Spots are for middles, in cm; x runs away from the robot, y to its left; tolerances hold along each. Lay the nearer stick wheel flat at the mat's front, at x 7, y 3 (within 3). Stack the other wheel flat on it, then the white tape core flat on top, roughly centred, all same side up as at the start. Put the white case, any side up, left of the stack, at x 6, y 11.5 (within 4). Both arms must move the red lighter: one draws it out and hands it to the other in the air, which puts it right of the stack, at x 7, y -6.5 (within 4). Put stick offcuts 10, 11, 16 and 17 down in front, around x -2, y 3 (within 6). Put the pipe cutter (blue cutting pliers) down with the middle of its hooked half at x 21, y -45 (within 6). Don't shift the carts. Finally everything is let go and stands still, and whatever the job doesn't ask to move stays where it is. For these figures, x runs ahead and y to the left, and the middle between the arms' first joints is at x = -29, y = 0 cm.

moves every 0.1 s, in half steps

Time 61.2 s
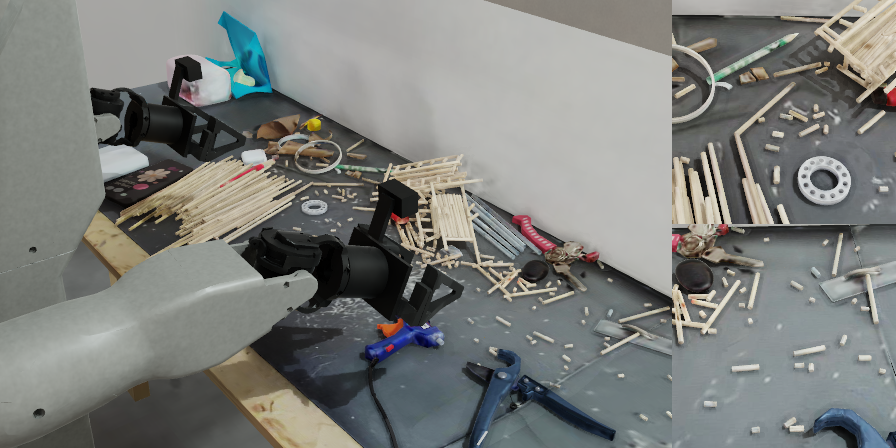C530 R529641460578536551555499416089e393631378 L459640562578535552556499417089e330631468

R502502500498498500460
R500506500496494502460 L497494504
R506506499488486503471 L497494504
R512508497482480504491 L498496502
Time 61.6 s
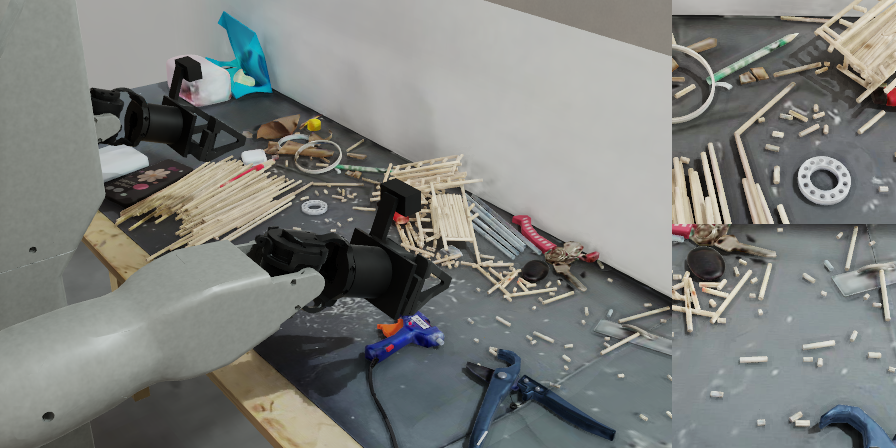C530 R530642460574539554560496420045e397631374 L459640562578535552556499417090e330631468

R523506491478476503500
R525508489476472501500
R527512489472470503500
R527512489472470503500e609482420
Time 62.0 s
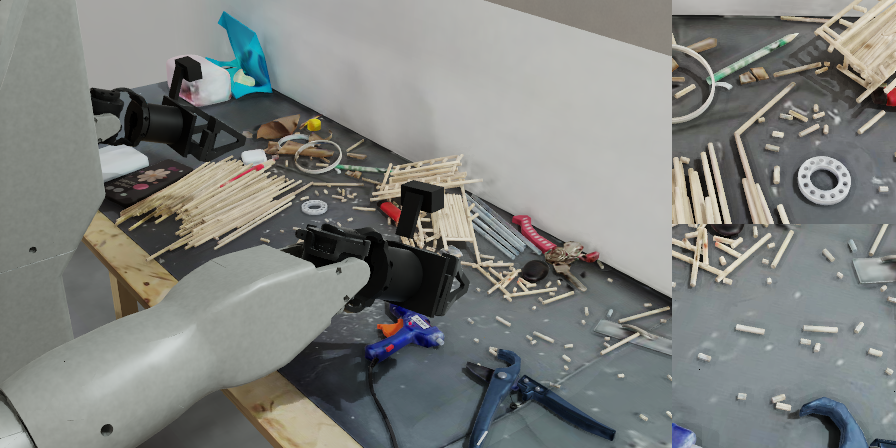C530 R534644459563550560574485434045e414631361 L459640562578535552556499417090e330631468

R527510491472470503500e615476423
R527512489470468504500e622468425
R529516486468466504500e626460426
R529516486466464504500e632450429
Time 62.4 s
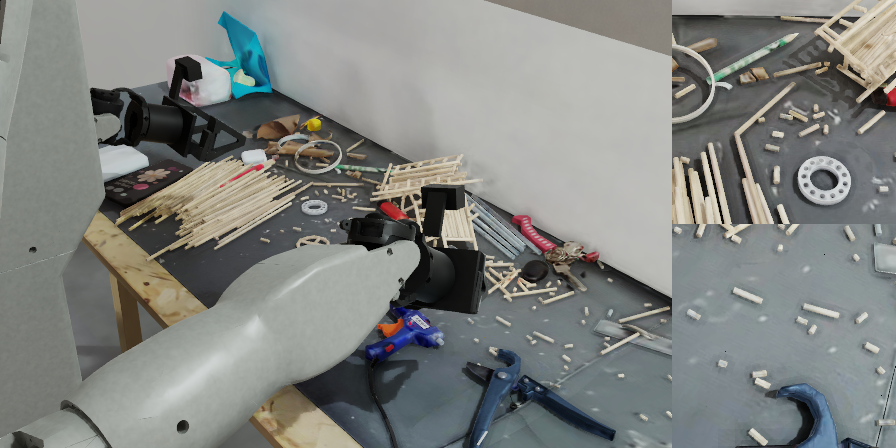C530 R539645457551561561585477452045e433626349 L459640562578535552556499417090e330631468

R532514484466464504500e639442432
R534514484464462504500e643432438
R538514481462462505500e646424446
R540514479462462505500e647418452
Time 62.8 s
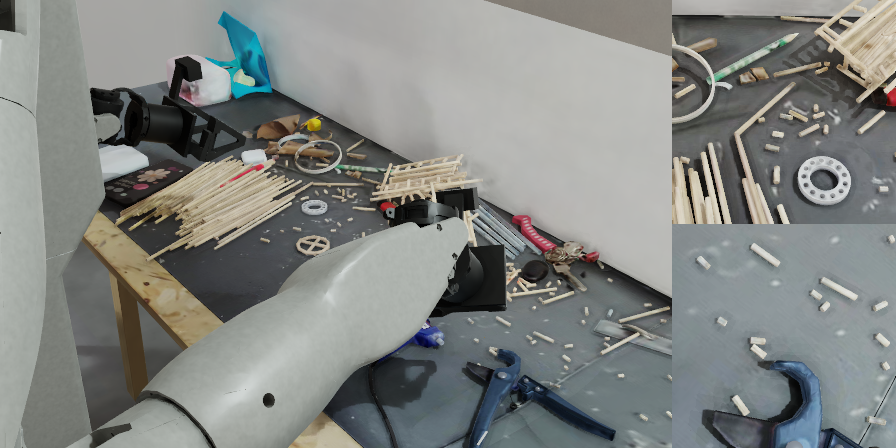C530 R543648456538572559593473473045e453617341 L459640562578535552556499417090e330631468

R543514477460460505500e646412460
R545512474460460503500e645408470
R547510474460460503500e639408481
R547508474460460503500e628412492
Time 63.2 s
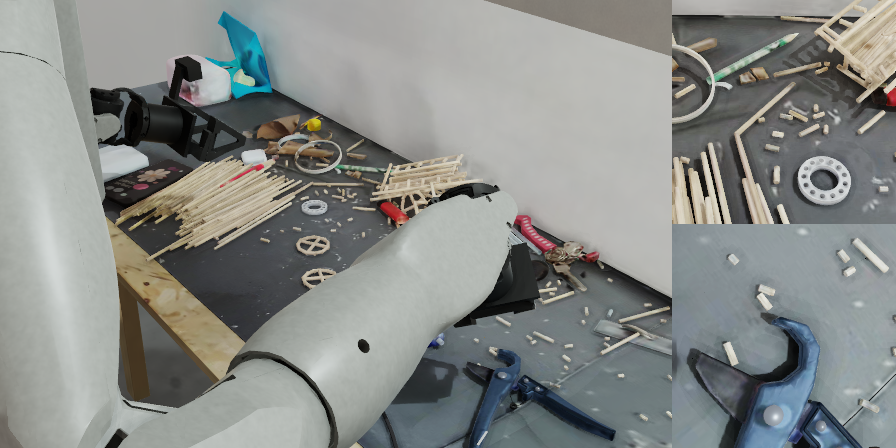C530 R547652453523584549596473499045e473606337 L459640562578535552556499417090e330631468

R549504476462462503500e616420506
R550504478464462502500e603432516
R546506478464462502500e592442525
R546506480464462502500e585452532
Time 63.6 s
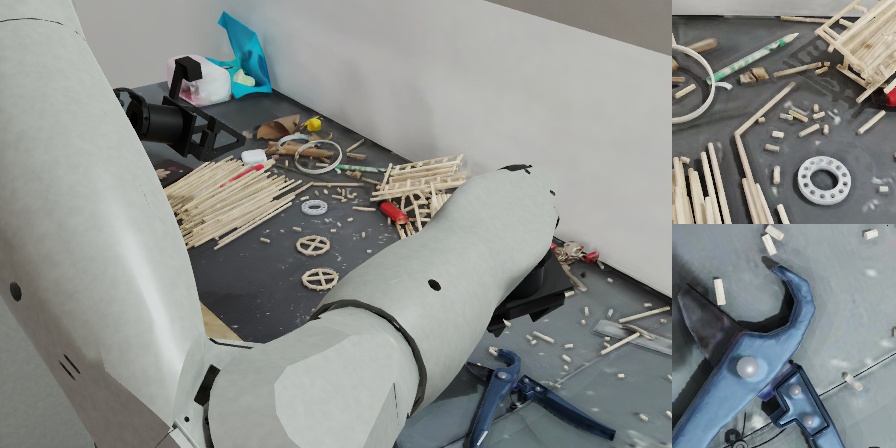C530 R552654451513592537595477523045e487596339 L459640562578535552556499417090e330631468

R544506480462460503500e580460541
R544504482460458503500e574468547
R542504483460458505500e569476554
R540504485458456505500e564482559
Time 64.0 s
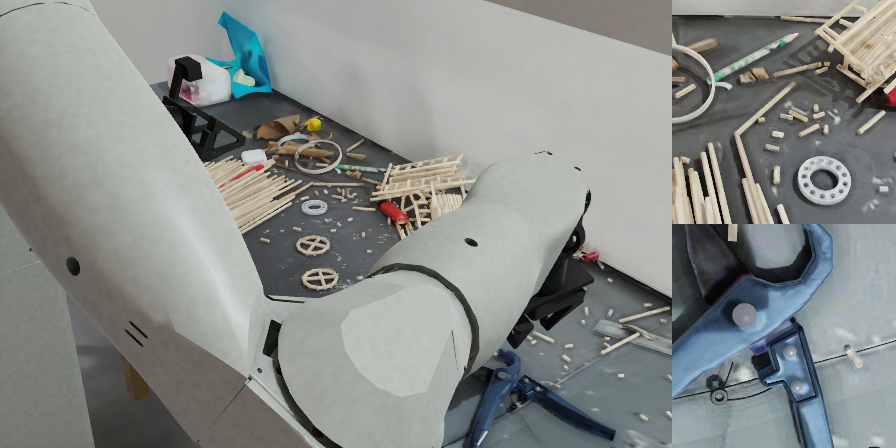C530 R556656448506597522588485544045e496592344 L459640562578535552556499417090e330631468

R539504487458456505500e560488561
R535502490460456505500e556490564
R536510496470466504500e543498555
R534518500480478502500e530502545
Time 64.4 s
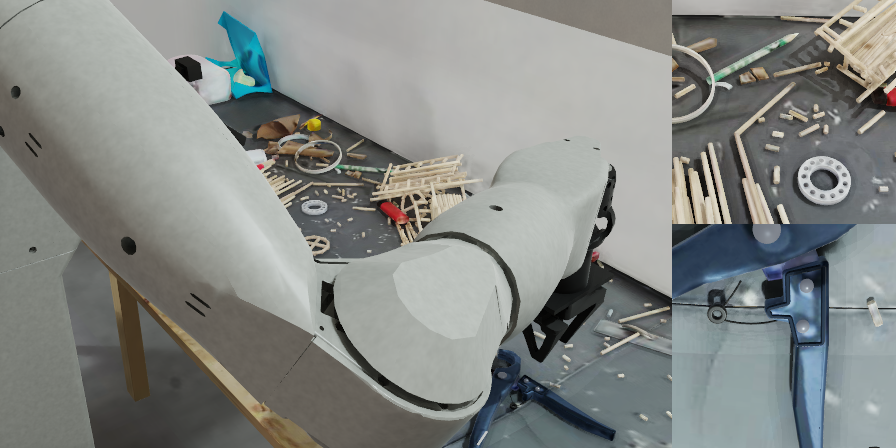C530 R562658445501600503577498564045e504591352 L459640562578535552556499417090e330631468

R529518503492492501500
R512516503498496500500
R500520502
R494522503
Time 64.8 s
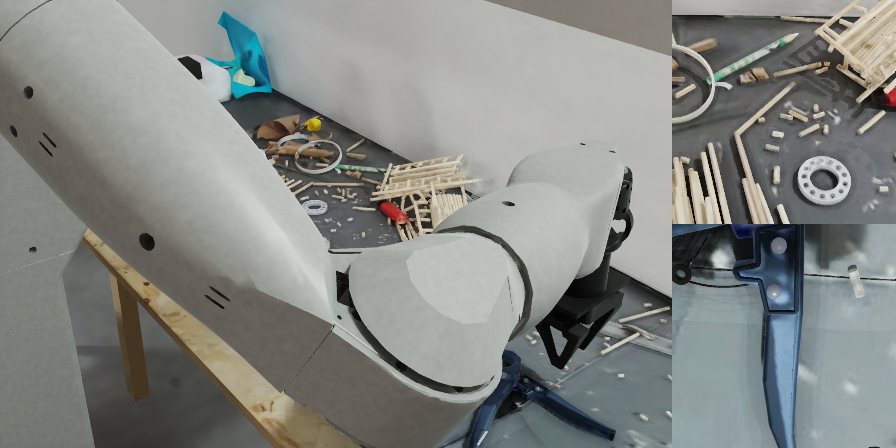C530 R567660444502600500575498566045e506591355 L459640562578535552556499417090e330631468

R489522505
R487522508
R489524505
R488524503
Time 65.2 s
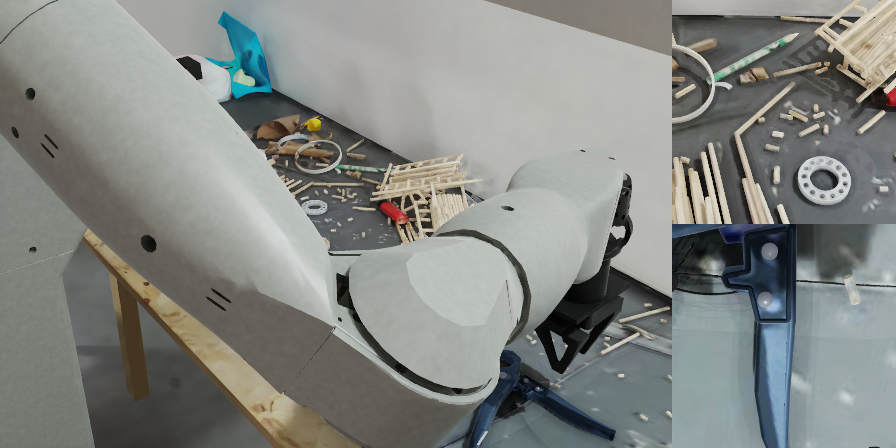C530 R567662444502600500575498566045e505592356 L459640562578535552556499417090e330631468

R486520502
R486514504
R488510503
R489510505
R488510503
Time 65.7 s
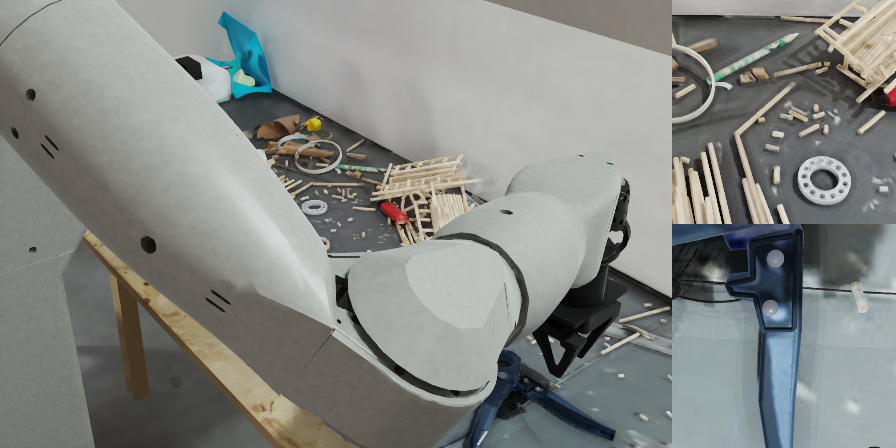C530 R567663445502600500575498566045e505592356 L459640562578535552556499417090e330631468

R490508503
R494504501
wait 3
R500506502
R498512502
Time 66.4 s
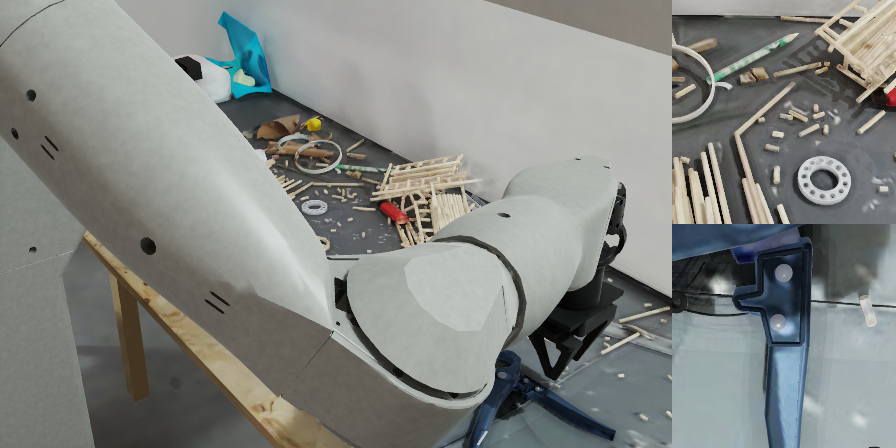C530 R566664445501600500575499566045e505593356 L459640562578535552556499417090e330631468

R498514502
R498518500498502502500
R500518500
R500516502
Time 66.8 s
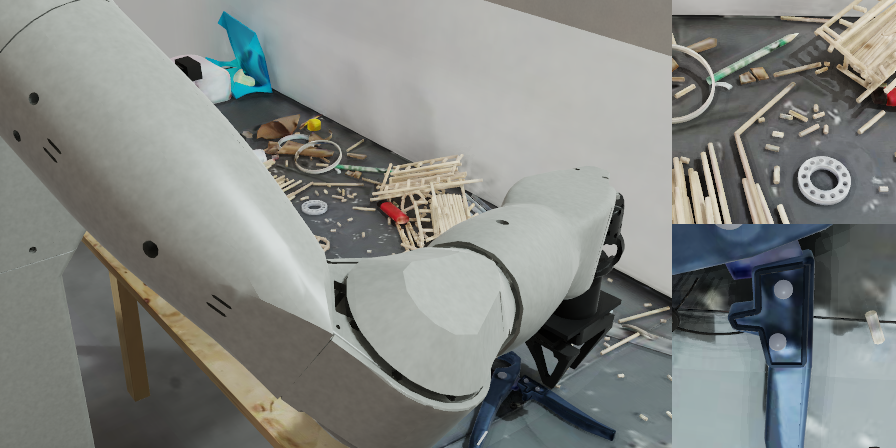C530 R565668445500600500576500566045e504594357 L459640562578535552556499417090e330631468

R498514502
R500514502
R498516500500502500500
R498518500
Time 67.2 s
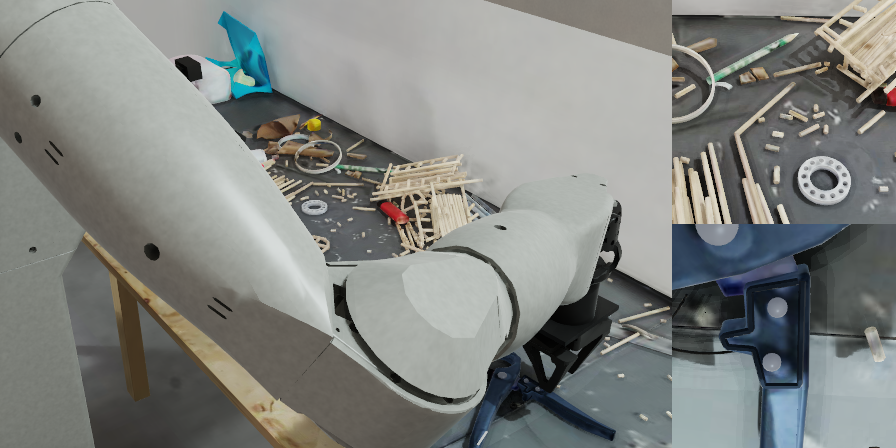C530 R565670446500600500576500565045e504595358 L459640562578535552556499417090e330631468

R498518500
R498514500
R498512500
R500514500
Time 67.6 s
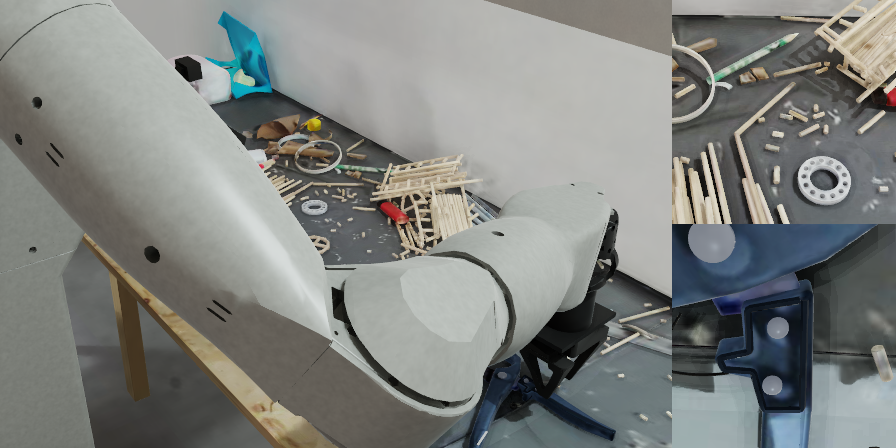C530 R565673446500600500576500565045e504597359 L459640562578535552556499417090e330631468

R500516500
R498518500
R498516500
R500516498
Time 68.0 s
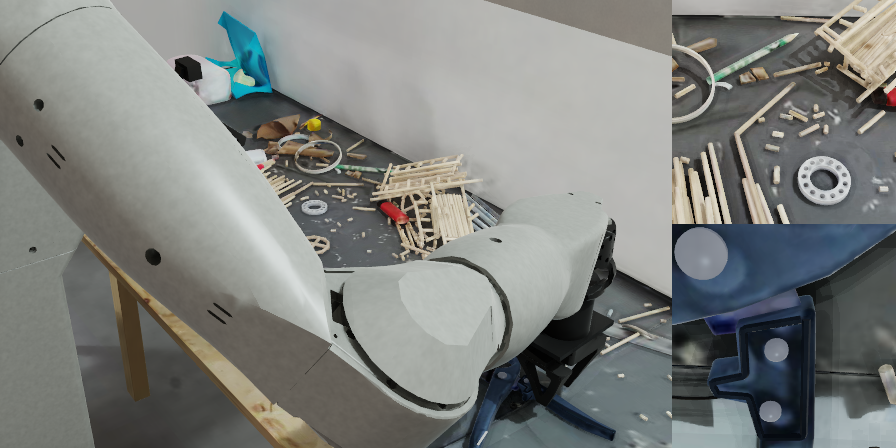C530 R565675446500600500576500565045e503598360 L459640562578535552556499417090e330631468

R502514498
R500516500
R498516500
R498516500
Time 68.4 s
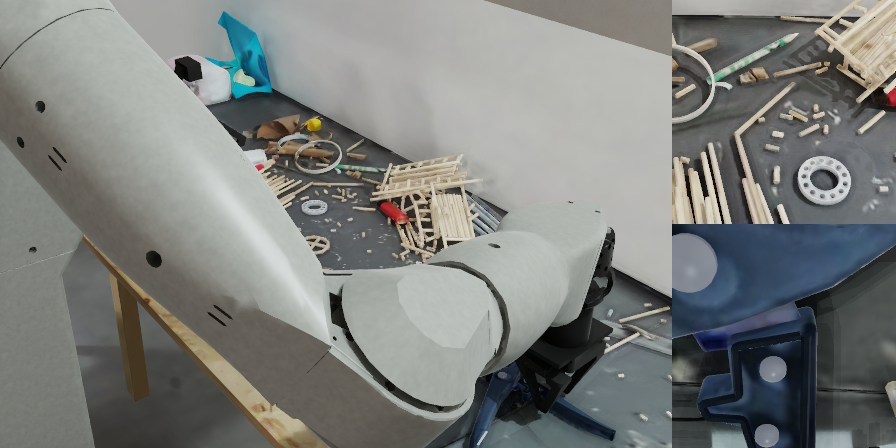C530 R565678446500600500576500565045e503599361 L459640562578535552556499417090e330631468

R500516498
R500516498
R500516498
R498518498
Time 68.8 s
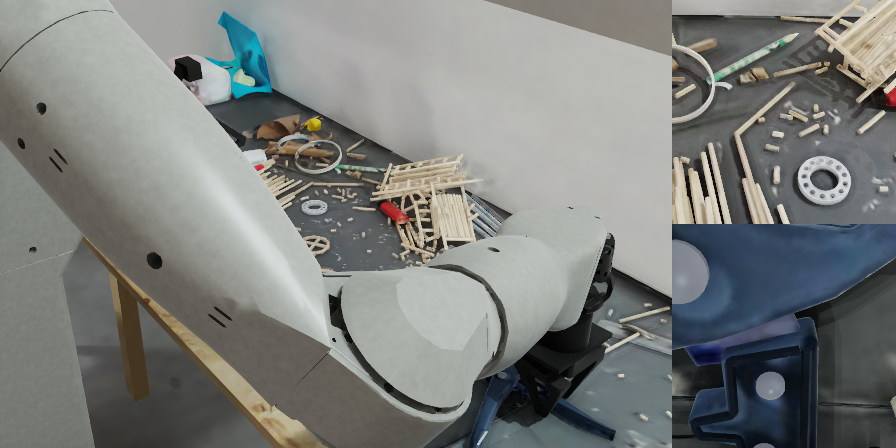C530 R565680446500600500576500565045e503599361 L459640562578535552556499417090e330631468

R500500500
hold
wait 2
R500502500500500500462
R500500500500500500462
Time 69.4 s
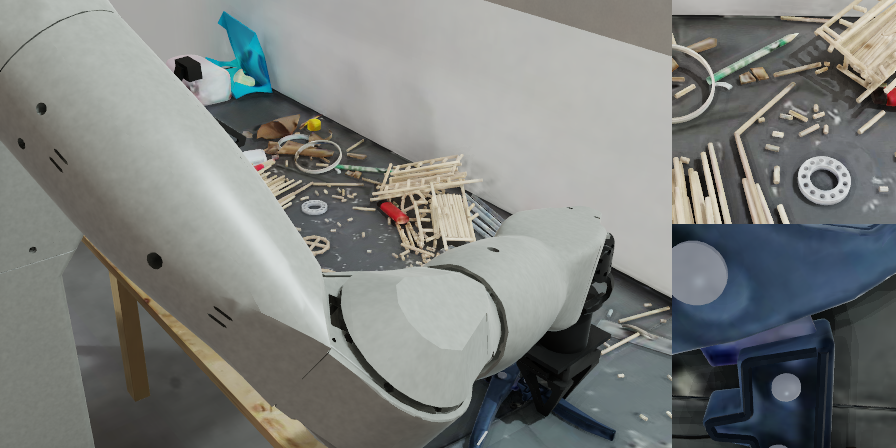C530 R564680446499600499576501565025e503599361 L459640562578535552556499417090e330631468

R504492503502500498476
R504484503502500498490
R504468501502500498490
R504456500502500500490
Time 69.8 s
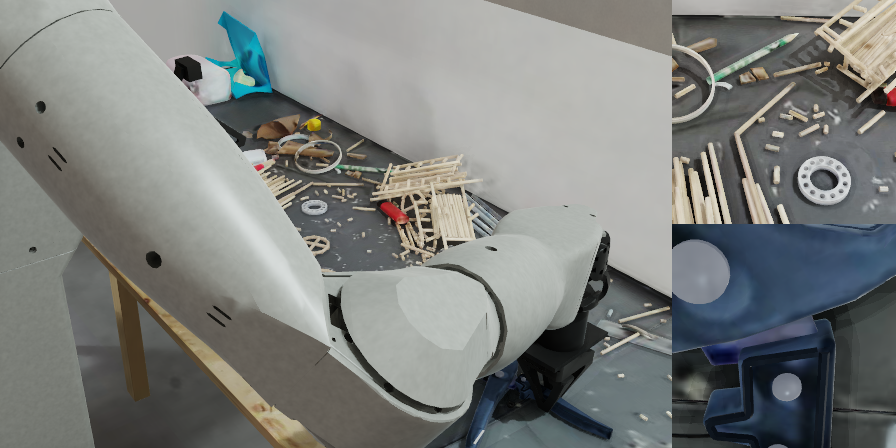C530 R564679446500600499576501565018e503599361 L459640562578535552556499417090e330631468

R506466497
R514476498
R510486501
R506490501
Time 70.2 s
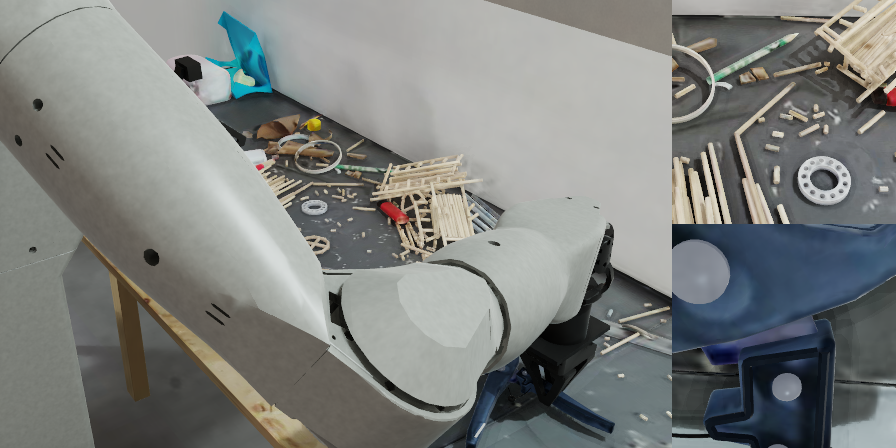C530 R564676445499600499576501565018e503598359 L459640562578535552556499417090e330631468

R506490501
R506490501
R506490501
R504492501
R502496500
hold
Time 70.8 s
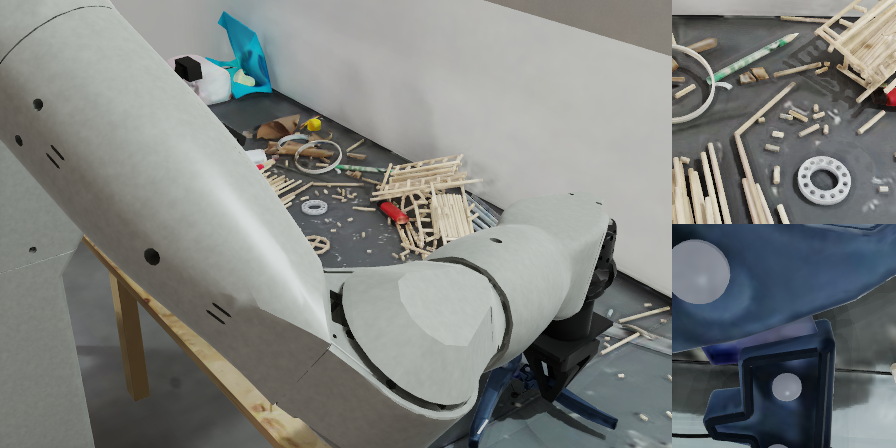C530 R564675446499600500576501565018e503597359 L459640562578535552556499417090e330631468

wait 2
R503500496500504500490
R505500491500506500490
R513500476500514500490
R517504462498520500490
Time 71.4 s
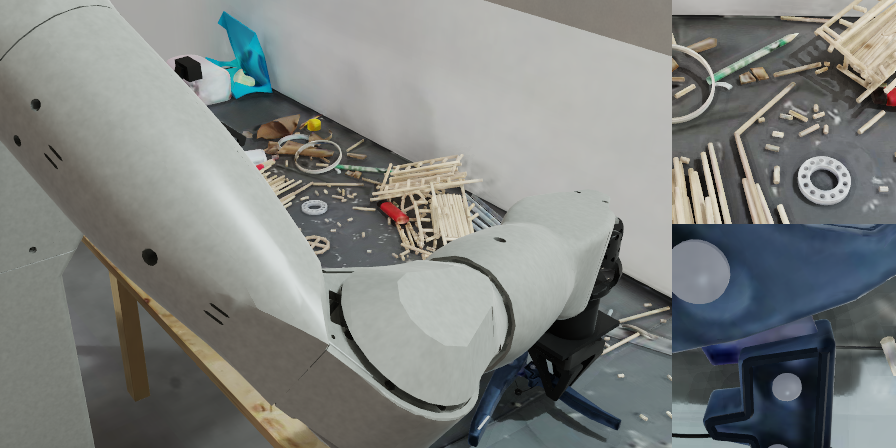C530 R566674444499600501580500560018e503597358 L459640562578535552556499417090e330631468

R526504448498526498490
R529506440498532500490
R531506438498534500490
R529508438498534500490
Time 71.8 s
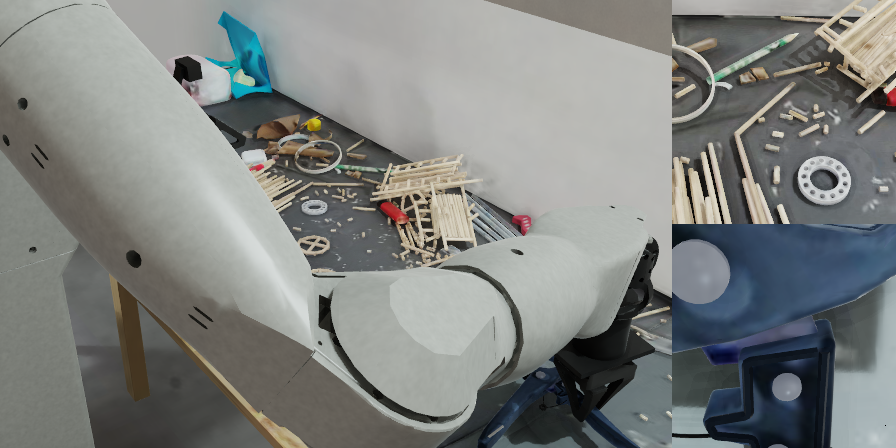C530 R572674433499600500591501541018e502595355 L459640562578535552556499417090e330631468

R524510447498534500490
R521510455498534500490
R519520459500524500490
R517530458500512500490
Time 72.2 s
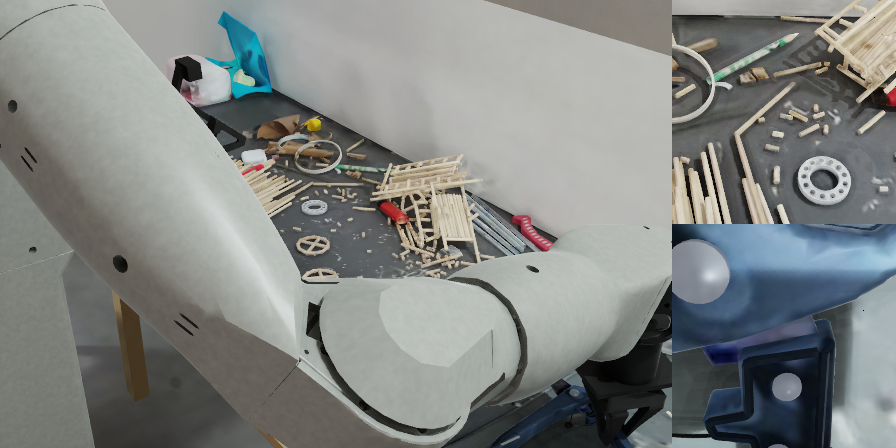C530 R576674426500600500598500522018e501595353 L459640562578535552556499417090e330631468

R508530471
R501526488
R498520498
R496516502
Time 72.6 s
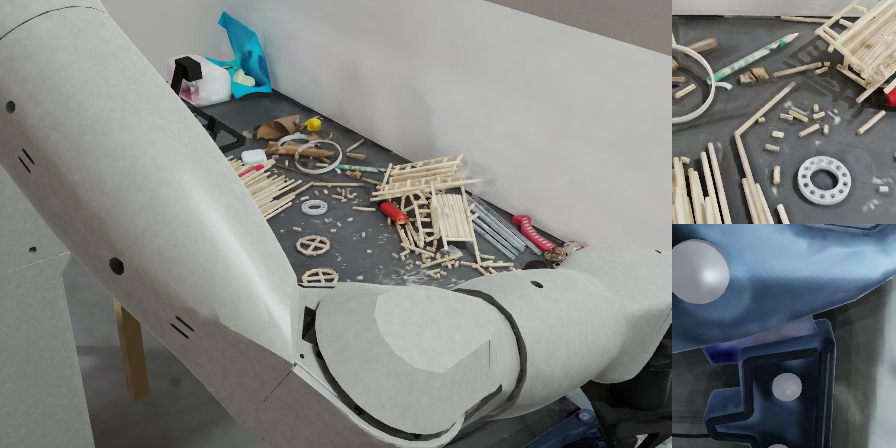C530 R578679421499600499598501519018e500596352 L459640562578535552556499417090e330631468

R497512504500500500528
R496508500500500500528
R498506500500500500521
R496508499500500500505
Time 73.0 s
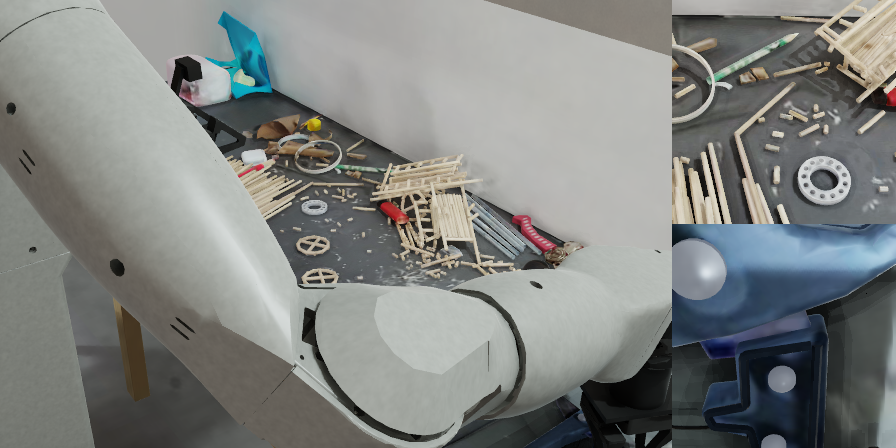C530 R578679422500600500598500519044e500596353 L459640562578535552556499417090e330631468

R496510499
R496510499
R498506500
R498498500
R498490500
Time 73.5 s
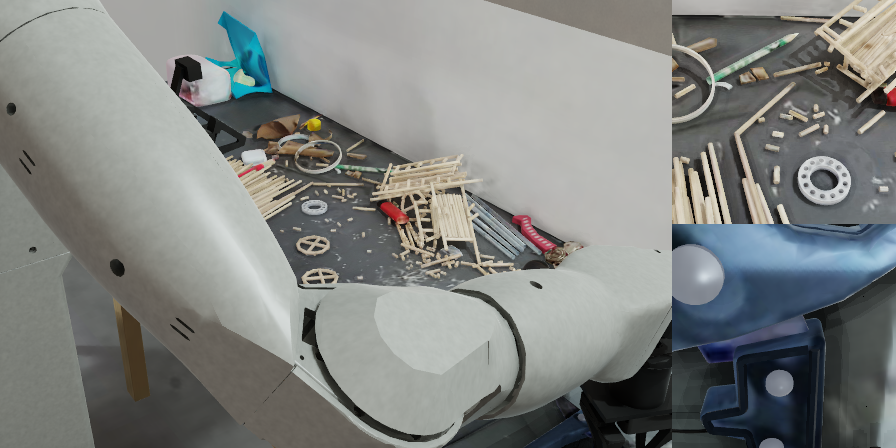C530 R579679422500600500598500519045e500596353 L459640562578535552556499417090e330631468

R498480498
R500470500
R503452494
R505440491
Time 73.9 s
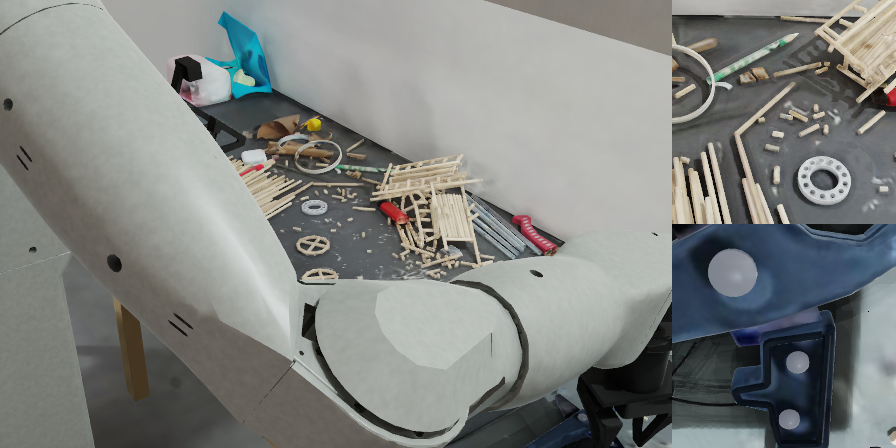C530 R577674423499600500598501520045e500594351 L459640562578535552556499417090e330631468

R505458493
R507482495
hold
R496502499
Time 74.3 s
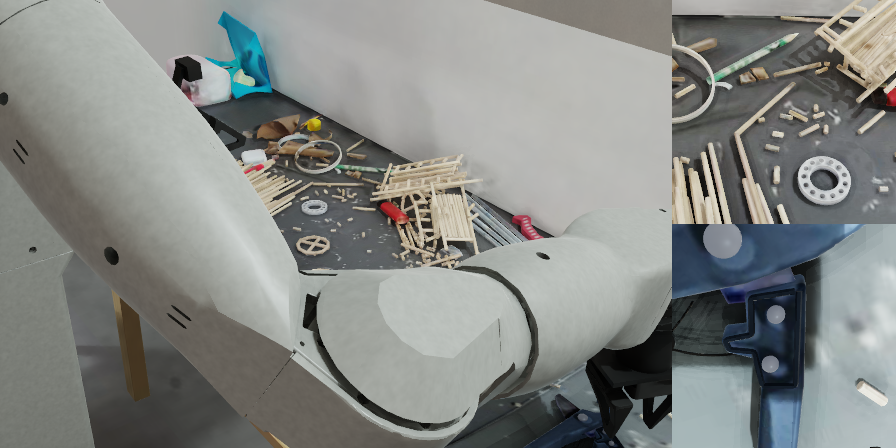C530 R579667422501600500598499520045e501591349 L459640562578535552556499417090e330631468

hold
hold
hold
R499494508500496500479
R498490518500494500479
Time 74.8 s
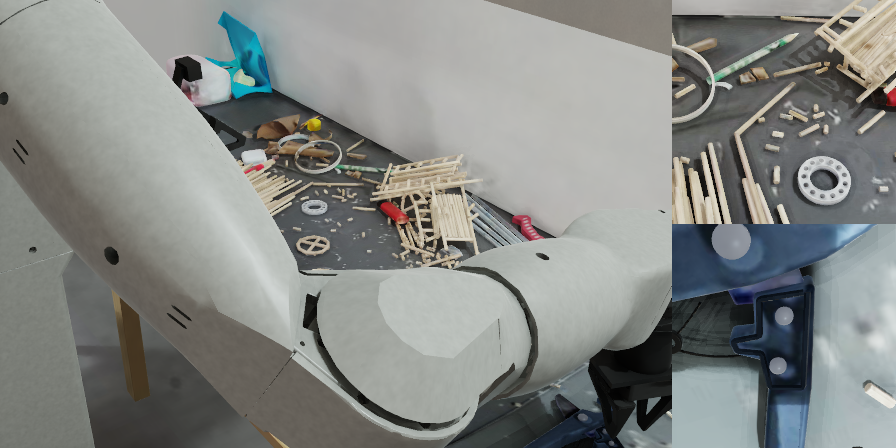C530 R578668422500600500598500520035e501591349 L459640562578535552556499417090e330631468

R495480541500488500489
R496468565500482500500
R497472557502486498500
R497478561504486498500
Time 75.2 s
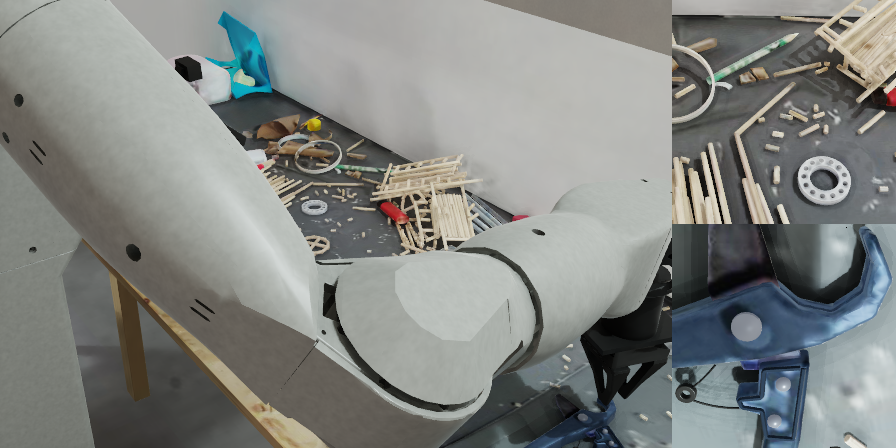C530 R577664431499600499596501528023e504592354 L459640562578535552556499417090e330631468

R493484561502482500500
R492484569500480500500
R494482581502478498500
R492484584504474498500
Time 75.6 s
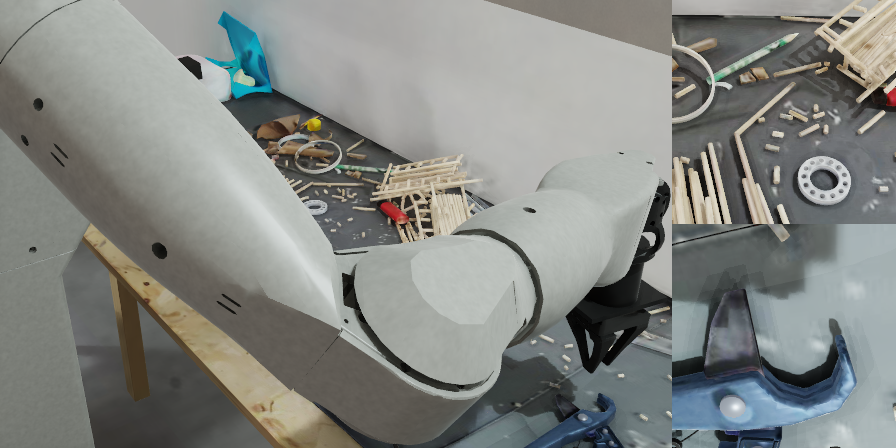C530 R574661444500600499590501543023e507594361 L459640562578535552556499417090e330631468

R492488580502474500500
R491492578502476500500
R492494582502476498500
R492494582502476498500
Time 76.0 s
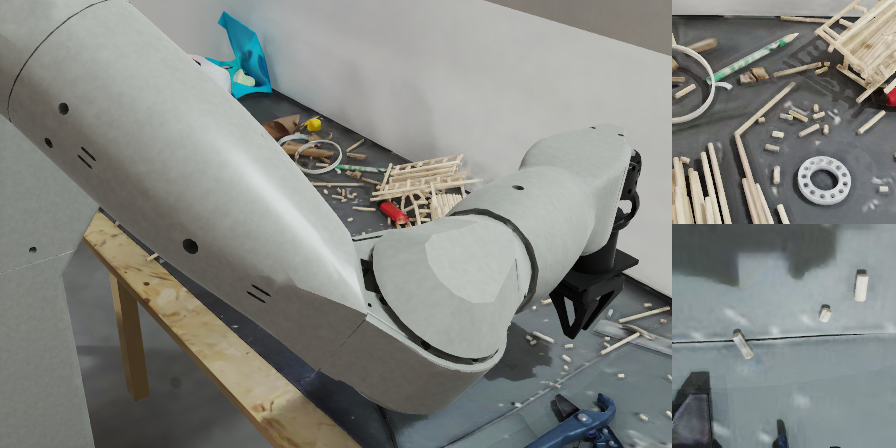C530 R572661459500600500581500558023e510596371 L459640562578535552556499417090e330631468

R494494553502486500500e518494534
R496494551502486500500e518490532
R504494546500482498500
R506494550502482498500
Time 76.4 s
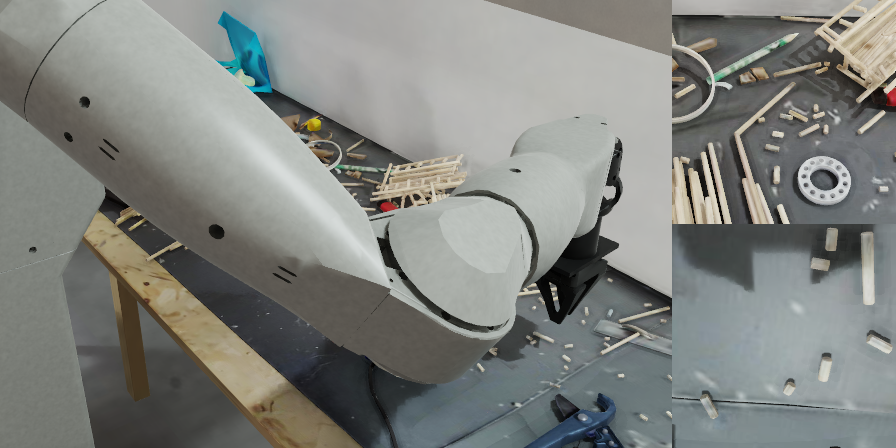C530 R571661468499600499574501567023e512596378 L459640562578535552556499417090e330631468

R496494553504484500500
R494498533502490500500
R497504523500494500500
R498508520e510492515
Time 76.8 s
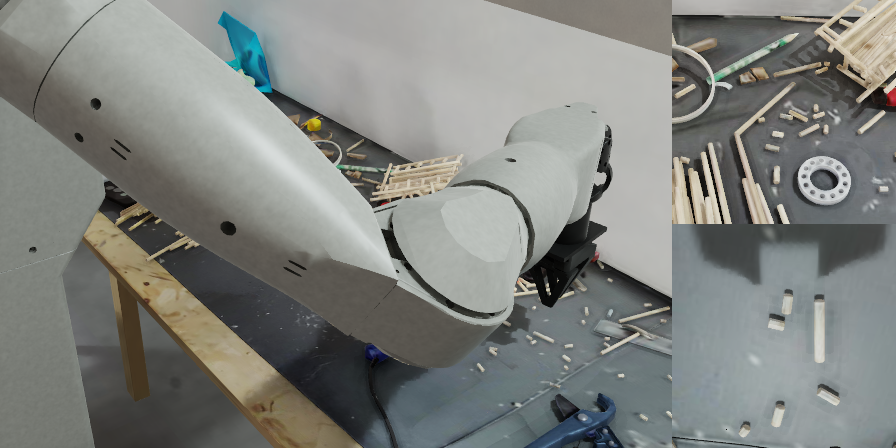C530 R569661475499600501570500572023e513597383 L459640562578535552556499417090e330631468

R502508518500496498500e510490515
R504500518
R504498518502496498500
R502502518
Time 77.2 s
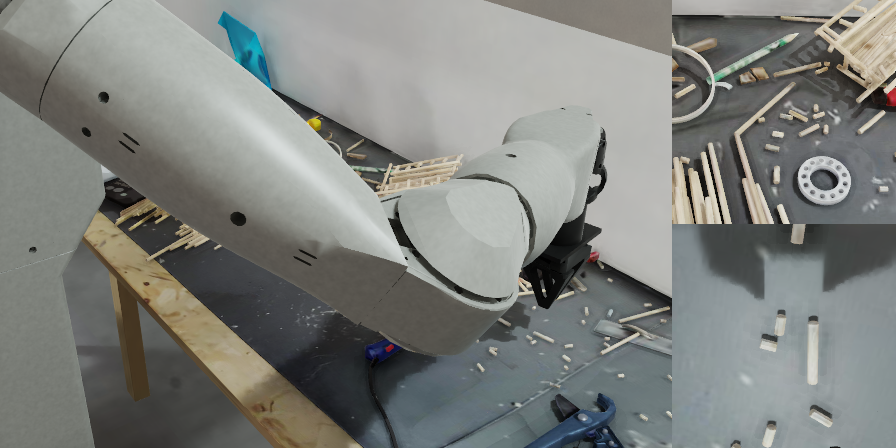C530 R569663477499600500568501573023e514596385 L459640562578535552556499417090e330631468

R502504520
R500504516
R501502510
R502500504e506492501
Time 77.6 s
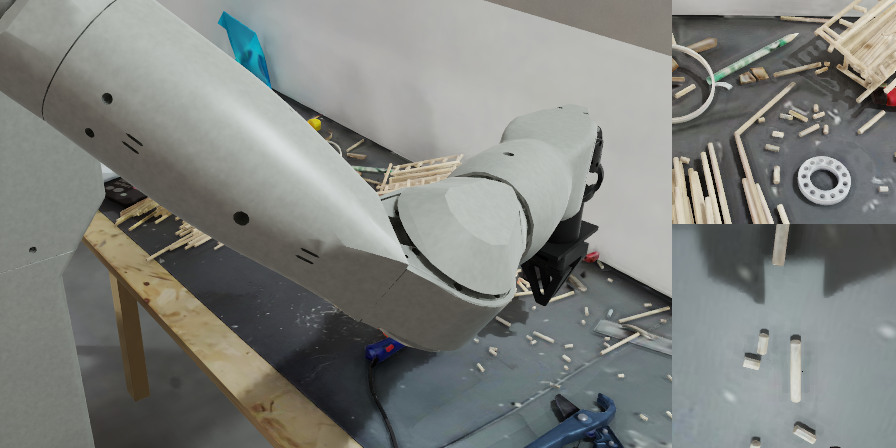C530 R568664480499600500568501574023e514596387 L459640562578535552556499417090e330631468

R504498501e506490499
R506494501
R506496499
hold
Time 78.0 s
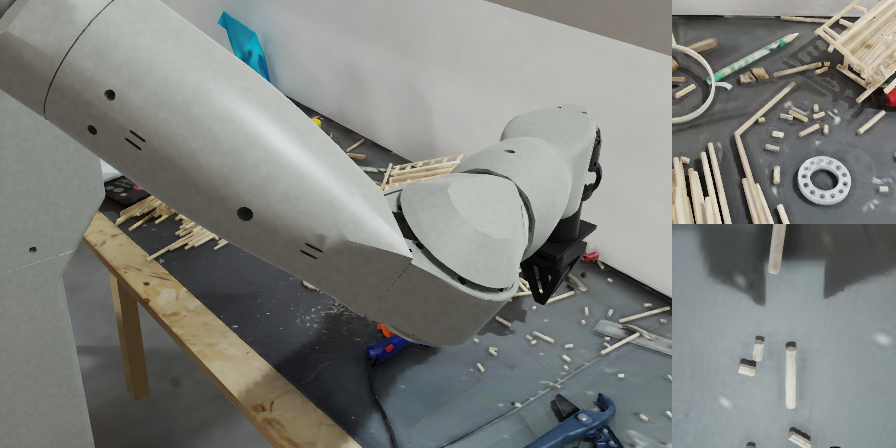C530 R568664480499600500567500574023e515596387 L459640562578535552556499417090e330631468

hold
hold
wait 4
R504504498500498500500
R507508495
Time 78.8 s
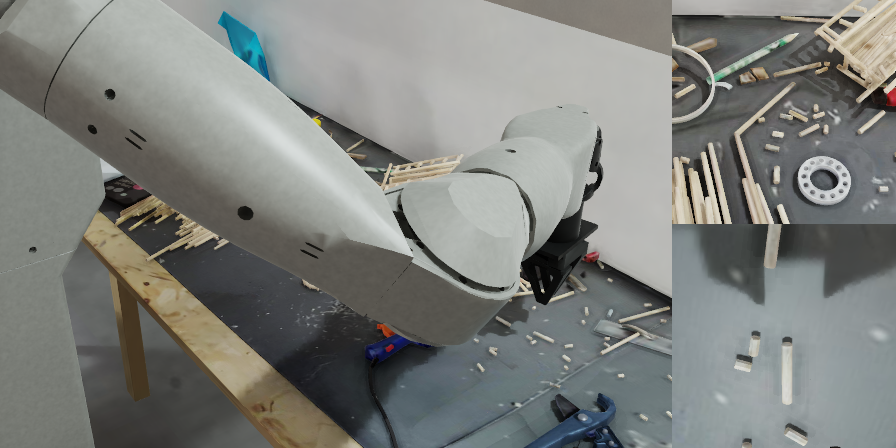C530 R569664480500600500567500574023e515595387 L459640562578535552556499417090e330631468

R515516490
R517522488
R511518493500498500500
R502518498
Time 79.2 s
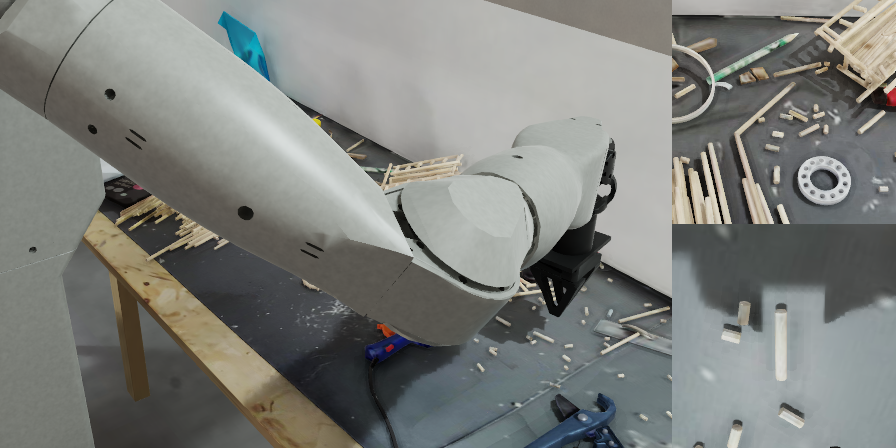C530 R573667477501600500567499574023e515595387 L459640562578535552556499417090e330631468

R496518500
R494520503
R494520503
R492522501
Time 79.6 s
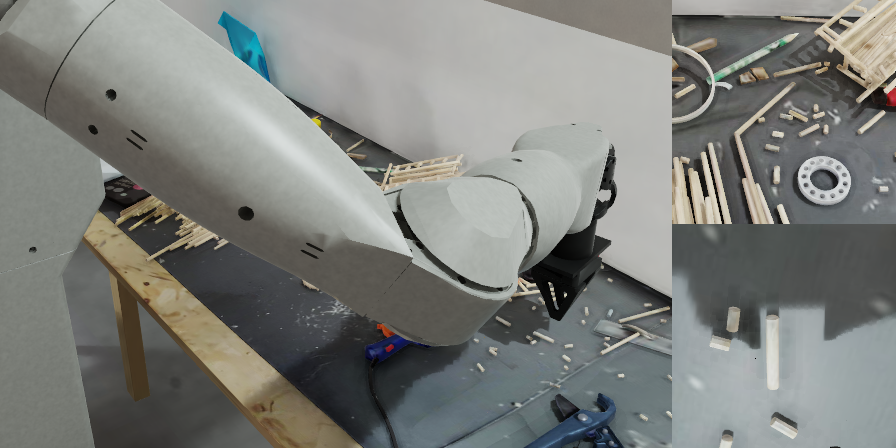C530 R573668478501600501567499575023e515596388 L459640562578535552556499417090e330631468

R492522501
R494518503
R494512503
R494506503
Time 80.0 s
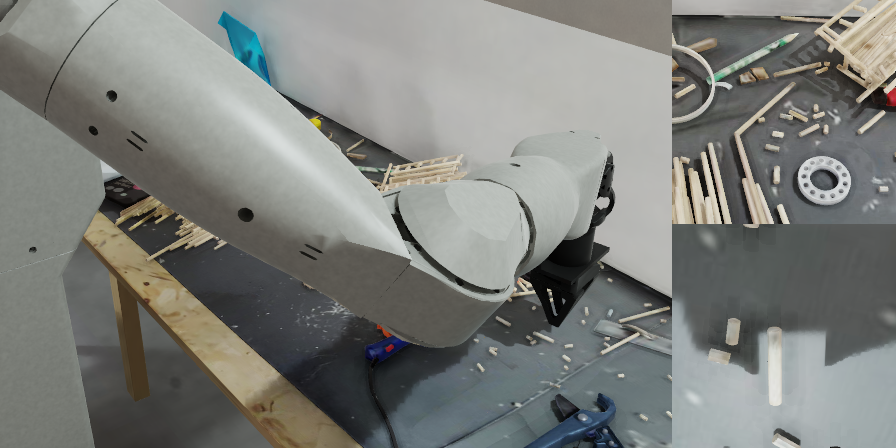C530 R573671478501600501567499575023e514597388 L459640562578535552556499417090e330631468

R494506503
R494506503
R494504503
hold
hold
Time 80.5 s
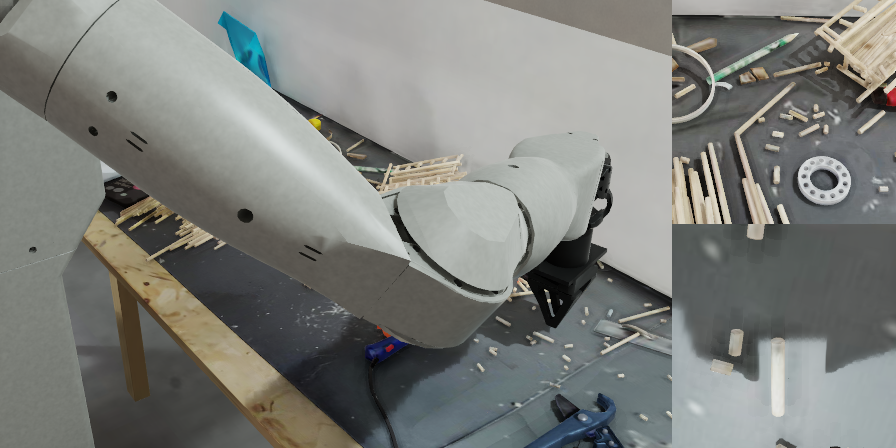C530 R572672478500600501566499575023e514597388 L459640562578535552556499417090e330631468

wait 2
R498504500
R498508500
R494514501
R492520501
R494526501
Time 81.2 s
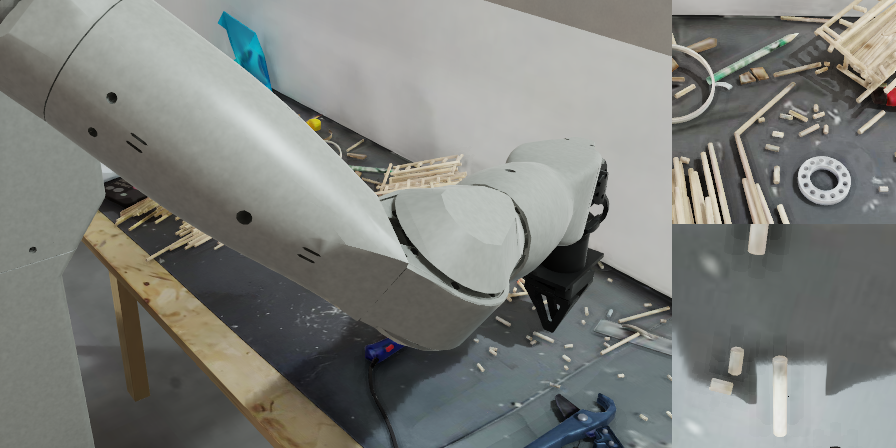C530 R572673478501600501566499575023e514598389 L459640562578535552556499417090e330631468

R496530499
R498526498
R498522500
R500512500498500500477
